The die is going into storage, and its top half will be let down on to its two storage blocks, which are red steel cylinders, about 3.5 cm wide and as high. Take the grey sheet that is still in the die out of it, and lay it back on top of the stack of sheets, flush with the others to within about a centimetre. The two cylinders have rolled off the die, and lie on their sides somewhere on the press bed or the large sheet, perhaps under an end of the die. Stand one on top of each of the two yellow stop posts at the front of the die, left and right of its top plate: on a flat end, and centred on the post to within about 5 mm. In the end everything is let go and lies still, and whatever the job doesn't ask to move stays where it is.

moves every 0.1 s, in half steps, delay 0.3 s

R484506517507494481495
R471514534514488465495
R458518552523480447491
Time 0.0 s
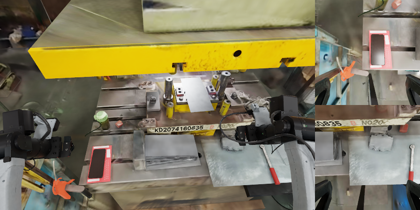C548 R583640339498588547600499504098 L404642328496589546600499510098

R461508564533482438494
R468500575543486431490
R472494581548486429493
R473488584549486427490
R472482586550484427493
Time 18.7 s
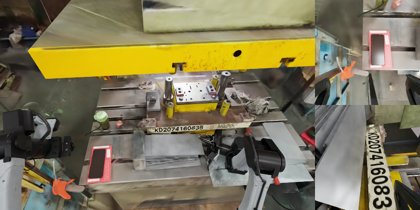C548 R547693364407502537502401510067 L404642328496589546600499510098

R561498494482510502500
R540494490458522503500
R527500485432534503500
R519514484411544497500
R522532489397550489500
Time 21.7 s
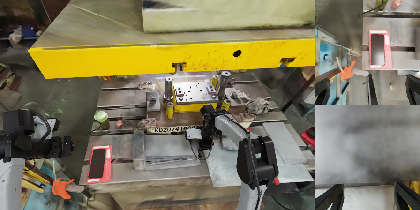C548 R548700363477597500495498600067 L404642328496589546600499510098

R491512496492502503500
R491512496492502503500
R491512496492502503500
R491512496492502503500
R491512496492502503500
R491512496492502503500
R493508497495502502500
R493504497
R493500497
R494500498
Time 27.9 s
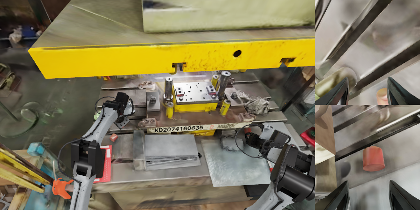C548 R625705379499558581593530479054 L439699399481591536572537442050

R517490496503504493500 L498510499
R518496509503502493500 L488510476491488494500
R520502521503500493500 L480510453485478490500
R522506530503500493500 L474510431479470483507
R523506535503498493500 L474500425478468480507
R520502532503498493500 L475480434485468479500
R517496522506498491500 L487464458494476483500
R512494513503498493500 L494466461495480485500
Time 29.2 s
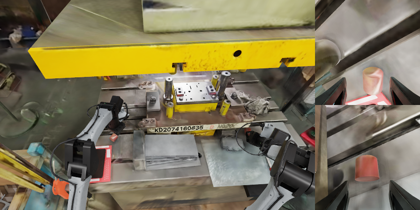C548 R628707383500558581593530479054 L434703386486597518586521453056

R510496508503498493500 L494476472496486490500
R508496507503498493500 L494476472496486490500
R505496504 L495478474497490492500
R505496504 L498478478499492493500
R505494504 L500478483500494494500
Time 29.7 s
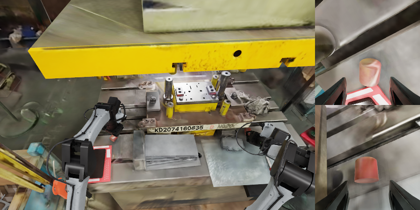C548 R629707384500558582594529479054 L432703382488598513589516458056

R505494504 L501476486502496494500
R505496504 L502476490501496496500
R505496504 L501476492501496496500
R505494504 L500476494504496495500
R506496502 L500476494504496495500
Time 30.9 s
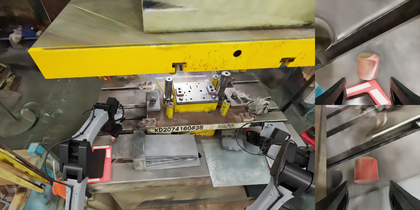C548 R629707384500558582594528480054 L432702380489599512590515460056

L500482496
L500482496
L500482496
L500482496
L500482496
L500482496
L500482496
L500484496
L500484496
L501488498
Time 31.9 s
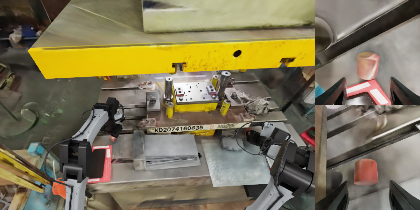C548 R629706384501557582594527481054 L432702380490599512591514460056

L501496498
hold
hold
hold
R500504506 L499518502501506498500
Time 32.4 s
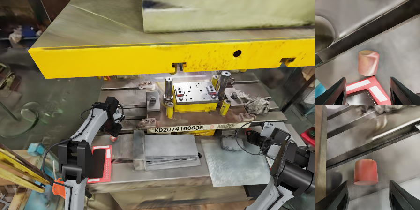C548 R629706384501557582594527480054 L432700380490599512591514461056

R499508513 L499534504501514498500
R499508513 L497536501500514500500
R497510514 L497538507502516501500
R494510515 L499534513504516500500
R494508515 L502532512504516500500
R493510517501500503495 L500530511503512499500
R493510517501502503495 L500526511502510501500
R495510517 L500528511502506501500
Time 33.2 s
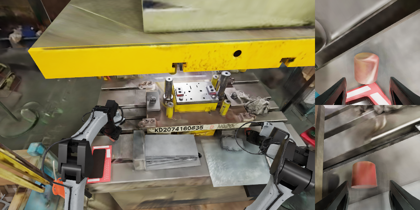C548 R630708386502557582594526480054 L431707379491599512588513455056

R495508517 L500534506
R496508516 L499540502
R496508516 L497544501496504500500
R495508513 L498542499496504500500
R494506509 L498538499496504500500
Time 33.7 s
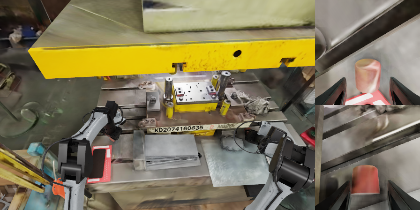C548 R629709389502557582595525480049 L431708381492599515588514454056

R495504507 L499538497495506502500
R496504505 L500536496493506501500
R496504505 L500536496493506501500
R496504505 L500536496493504501500
R496504505 L500536496493504501500
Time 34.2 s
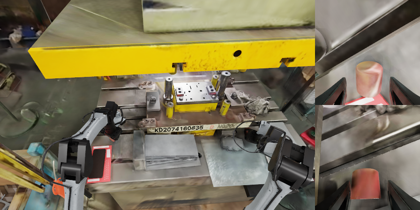C548 R629710390502556583595525480049 L431709382492598516588514454056

R494504504 L500536496493504501500
R494504504 L500536496493504501500
R495504502 L500536496493504501500
R497504503 L500536496493504501500
R497504503 L500534496493504501500
R497502501 L500526496
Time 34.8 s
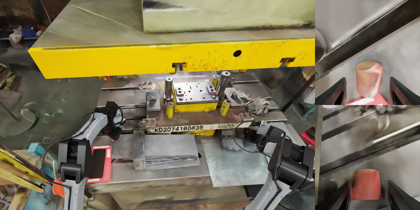C548 R629710390502556583595526480049 L431709381492598516587514454056

L500514496
L501504498
L501504498
hold
hold
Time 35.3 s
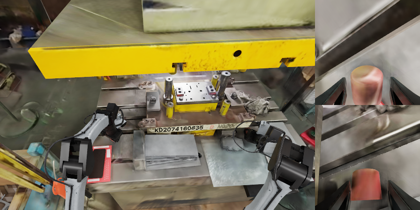C548 R629710390502557582594526480049 L431713381492599513587513452056

L499504497
L499504497
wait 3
R500500500500498500460 L501502498500500500460
R500502500499498502460 L500500500500500500460
R500502500498500499465 L500500500500500500461
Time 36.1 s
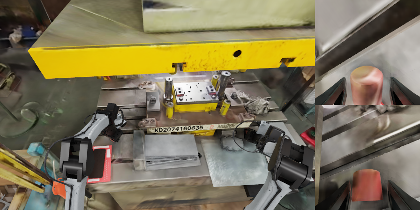C548 R629710390502556583594527480049 L431713381492599513586513452056

R500502500498500499465 L500498500500500500465
R500502500498500499465 L500500500500500500465
L500500500500500500465
R504482501505498498490 L501474498
R509464506510498496490 L501450496
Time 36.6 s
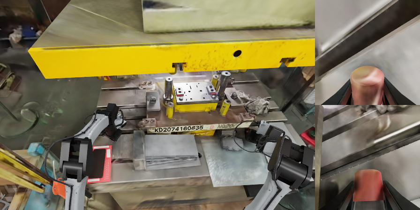C548 R629710390502556583594527480037 L431713381492599513586514452035

R511444504516496491490 L506420496505500498490
R514426503520496488490 L508392501512500496490
R505412476520494488490 L515356510539502490490
R499398448520494488490 L524316516563502482490
R493402415516496481490 L541284523586504474490
R490414401513498473490 L555272539599506466490
R481442391507498466490 L580288553604506460490
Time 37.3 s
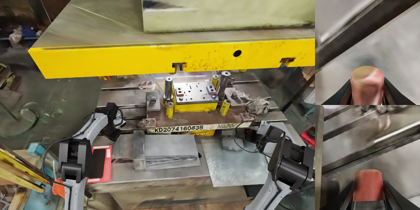C548 R628709388502556583594527480037 L431708377493599512587512451035

R480462389503500460490 L603308556603508453490
R486470389503504456490 L627324553598512449490
R495470395504506452490 L643322552596514443490
R503474417505504459490 L649314553596512442490
R508484436506502468490 L652302552598512438490
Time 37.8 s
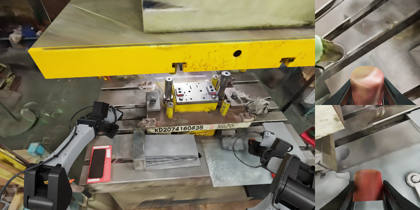C548 R622704363509559580596516478037 L442679376513581557588517455035

R510494459505500476490 L656302547592512436490
R506502468505498483490 L659302539589512434490
R504500480505498487490 L660304536585512433490
R505498487504498491490 L660318531582512434490
R503504488502500494490 L653342526573512434490
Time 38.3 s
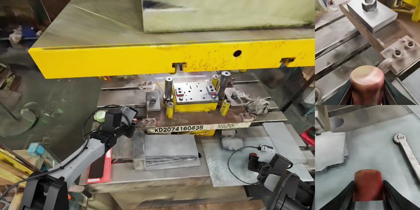C548 R619708348517562576597505475037 L468669380535554577587511452035

R498514484497500497490 L648346522569510435490
R498514484 L597344517561504445490
R498512484 L548330515553500452490
R498512484 L508326507546496460490
R498512484 L491334512542494465490
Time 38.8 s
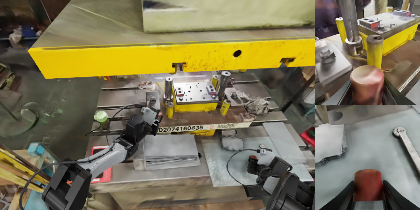C548 R619709346518562576597503475037 L502663384556520581582502443035

R498512484 L493350508538494470490
R498512484 L494362504534496473490
R498512484 L495364502532496474490
R499512487 L495366502532496474490
R498512488 L495366502532496474490
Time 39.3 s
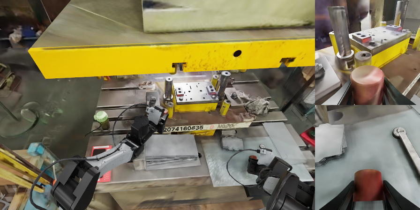C548 R619709346518561577597502475037 L505658384557511582582501443035

R496512488494502504490 L495366502532496474490
R498512488494502504490 L497366503532496474490
R496512488494502504490 L497366503532496474490
R496512488494502504490 L496374500531498476490
R496512488494502504490 L495390496528498479490
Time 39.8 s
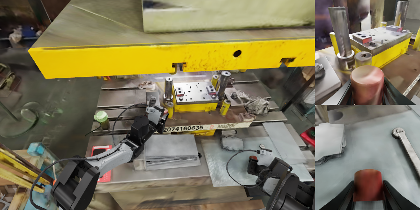C548 R619709346519561577597501476037 L504658385556511582582500443035

R496512488494502504490 L495398496525498480490
R496512488494502504490 L495398496525498480490
R496512490494502504490 L495398496524498482490
R496512490496502505490 L495398496524498482490
R495512491 L495398496524498482490
R495512491 L495400496524498482490
R495512491 L495400496524498482490
R495512491 L496404494524500482490
R495512491 L496410494524500484490
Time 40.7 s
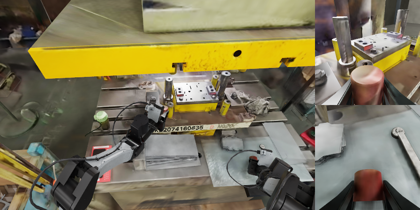C548 R619709346518561577597502476037 L505654386556507583583500444035

R495512491 L496412494521500485490
R495512491 L496416494521500485490
R495510491 L496416494521500485490
R494510493 L496416494521500485490
R496508494497500503514 L500408500534500479490
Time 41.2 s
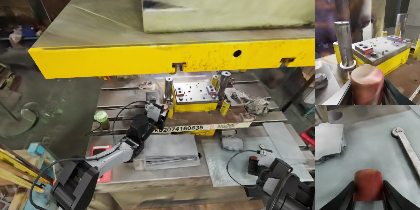C548 R619709345518561577597502476037 L505652386556504583583500444035

R497506497497500501513 L505400509546498471490
R498500499497500501528 L510398519556498466490
R506482513506498496516 L516414526556498466490
R509468521509498495509 L520434536543498474490
R512460524509498493500 L522442541531498482490
R512450524493496497500 L523448539522498487490
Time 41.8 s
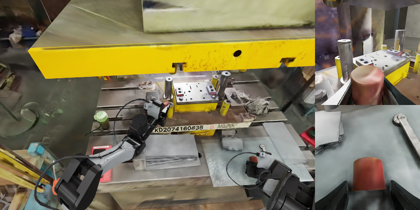C548 R618713342518565574596503474060 L506645388555488583583500444035

R513442527478496500500 L520460536516498491490
R512442529467496502500 L513492527507498499490
R503460519458494507500 L510524519499498504490
R490488503447494513500 L505546515492498510490
R489502496440496515500 L506552513489498511490
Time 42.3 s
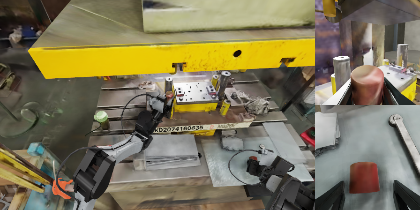C548 R621707345518572567596502472064 L512640397553473580583500445035

R488508493438496516500 L504548512490498509490
R488504493438496516500 L503546510491498507490
R490500492440496515500 L503540510493498508490
R490500494440496515500 L501538507495498507490
R488500493440496515500 L501534507495500507490
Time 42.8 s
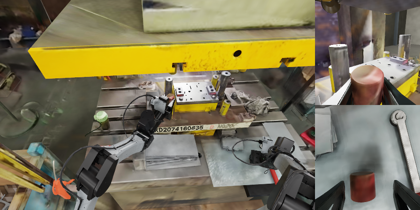C548 R622706345509592538596501473064 L513648399555483582583500445035

R486500492440496515500 L500532504496500505490
R485498490443498514500 L500526504
R485498488445500515500 L499518502
R485506488460500510500 L499512502
R487514490474502507500 L499510502
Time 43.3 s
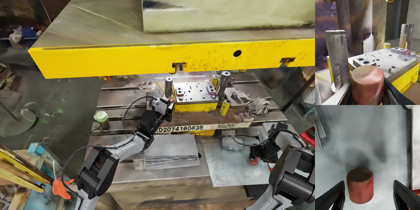C548 R622707346501600506597500475064 L513653400555489583583500445035

R486520492485502505500 L499508502
R490522504490500503500 L499508502
R493516512 L499508502
R494508515 L499508502
R495500517 L499508502
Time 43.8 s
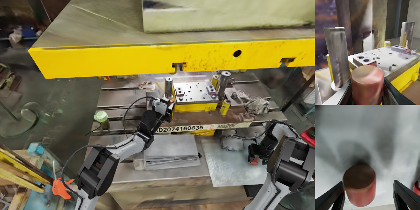C548 R621711343495599484597501475064 L513654400555490583583500445035

R495496517 L499506502
R494496519
R494496519
R494496519
R494496519
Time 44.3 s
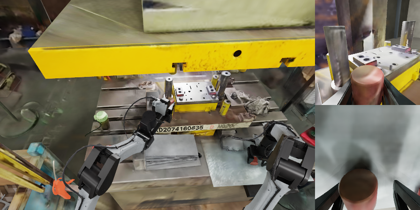C548 R621713343494598481597501475064 L513655400555490583583500445035

R494496519
R496496516
R498498510
R500498504
hold
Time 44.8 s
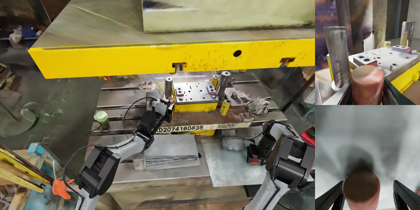C548 R620712345495598482597500476064 L513655400555489583584501445035

hold
hold
hold
R495500502502502501490 L500506500
R490500503502500501490 L500512500497500503490
R491500501502500501487 L500516500494500504490
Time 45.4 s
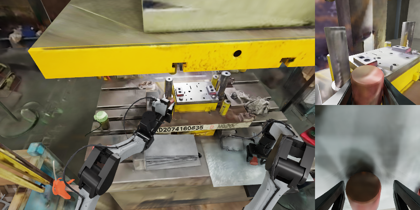C548 R620712345495598482597500476064 L513655400555489583584501445035

R491500501502500501493 L502522501494500504490
R494500500502500501460 L502522501494500504490
R494500498502500501460 L502522501494500504490
R496500499500500500465 L502522501494500504490
R497500497500500500465 L502522501494500504490
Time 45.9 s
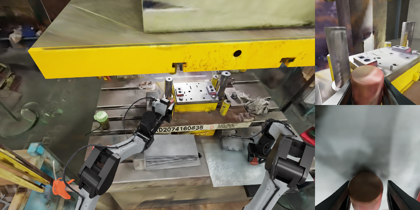C548 R620712345495598482597501475037 L513655400555488583584501445036

R497500497500500500465 L502522501494500504490
R498478499 L502518501494500504514
R497454501 L502516501494500504513
R495428507503500497490 L502512501495500502528
R492410514509498495490 L502508501497500501517
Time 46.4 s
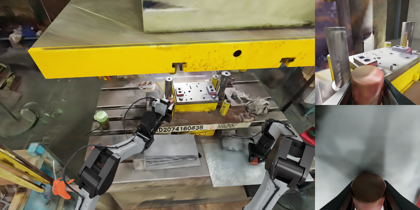C548 R620712345495598482597501475037 L513655400555488583584501445036

R474394528529496486490 L500508496497500501509
R458378539547494478490 L497508492
R447362557569494472490 L496508490
R445360573584494469490 L494500489
R448370587591494472490 L487482478
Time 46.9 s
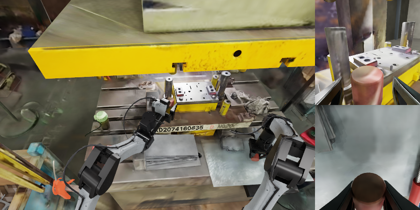C548 R617701349499599488597498477037 L513656400555489583584501445064

R451374597597494474490 L481470467
R453370606601494478490 L470452451
R453358613607494480490 L463424440506500496500
R453344619614492485490 L459408434509500493500
R454332622617490486490 L459410434509500493500
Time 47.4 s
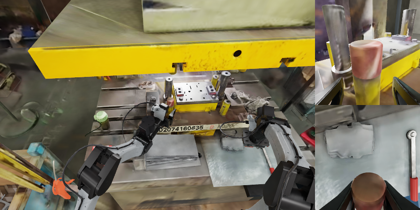C548 R604682356513595528598492482037 L511663397555495583584501445064

R452322621622490490490 L471430454509500493500
R451310618625488494490 L486452475506500496500
R449300613624486498490 L496468490
R450288605625484500490 L499478493
R467308577603490500490 L497478492
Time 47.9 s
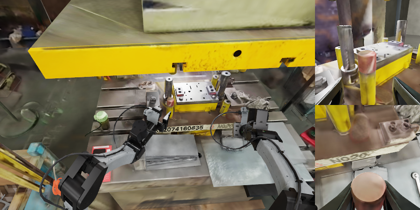C548 R593669370514570570599494486037 L504654386555492583584501445064

R483336549580494499490 L497478492
R495370528558498500490 L499478493
R498396516546498499490 L499476493
R497406512541498499490 L498476495
R497410512539498498490 L498476495
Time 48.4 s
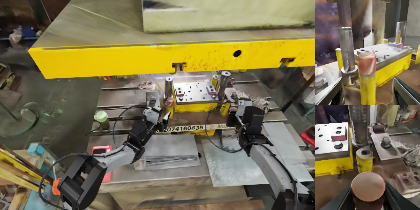C548 R586653384509537593600500491037 L504654386555491583584501445064

R498412510538498498490 L499476493
R498412510538498498490 L498476495
R498414510538498498490 L498476495
R498414510538498498490 L499476493
R498414510538498498490 L499476493
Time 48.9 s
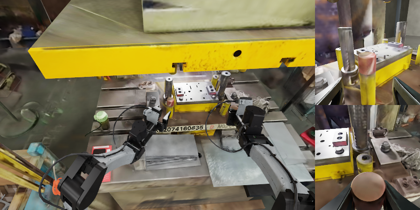C548 R586652384509535593600500491037 L504654386555491583584501445064

R498414510538498498490 L498476495
R498414510538498498490 L498476495
R499418508535498499490 L498476495
R499420508533498498490 L499476493
R500422506533498498490 L499476493
R500422506533500498490 L498476495
R501422507533500498490 L498476495
R501422507533500498490 L498476495
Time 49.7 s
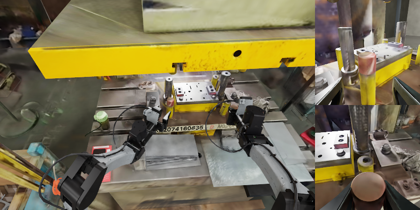C548 R585652385508533594600500491037 L504654386555491583584501445064

R501422507533500498490 L498476495
R501422507533500498490 L498476495
R501422507533500498490 L498478495
R501424507531500497490 L500486496
R500430504529500498490
R501440503524500499490 L502504501
R501448503520500499490 L502506501
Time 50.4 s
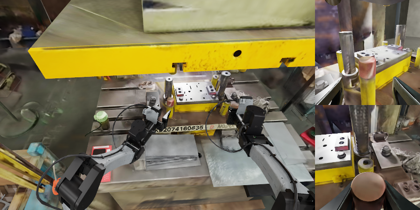C548 R585650385508530595600500491037 L503650385555489583584501445064

R501454503520500499490 L502506501
R499454502518500498490 L502504501
R499454502518500498490 L502504501
R500450515533500498490 L502504501
R501446530547498495490 L502504501
R501446546553498495490 L502504501
R501446556555498496490 L502504501
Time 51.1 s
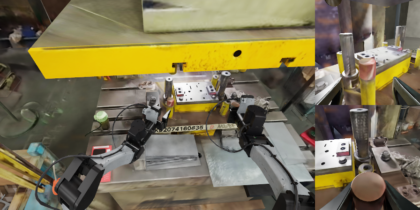C548 R585647385508527596600501491037 L503650385555489583584501445064

R502444565545498496490
R502440565536500495490
R501438567529500497490
R501432569529500497490
R499448551520500497490
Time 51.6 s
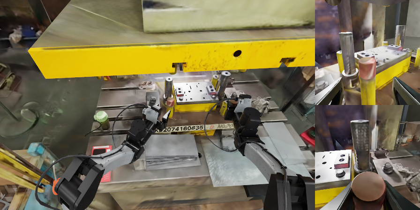C548 R586649394508512599600501492037 L503650385555490583584501445064

R497472533512500498490
R497492518503500499490
R499502514498500499490
R497498512
R497500512501500498490
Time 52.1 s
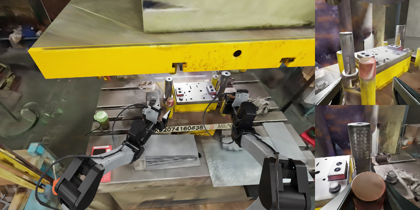C548 R586650403508510599600501492037 L503650385555490583584501445064

R497498512501500498490
R497496512
R497498512501500498490
R497498512
R497502512501500498490
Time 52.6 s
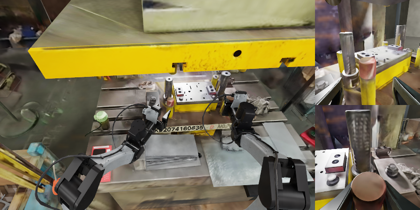C548 R586654402508515599600501492037 L503650385555490583584501445064

R497508512498500499490
R498514510496500499490
R498518510
R498518510
R498518510
R498518510
R498518510
R498518510
R498518510
R497518507494500500490
R499518504494500500490
R497518501492500499490
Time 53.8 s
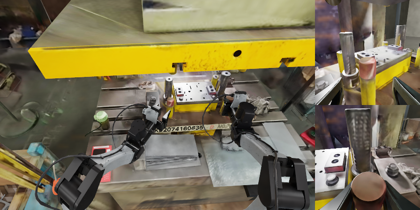C548 R586654403507515599600501492037 L503650385555490583584501445064

R497518501492500499490
R497518501492500499490
R497518501492500499490
R498518499494500500490
R498518499494500500490
R498518499494498500490
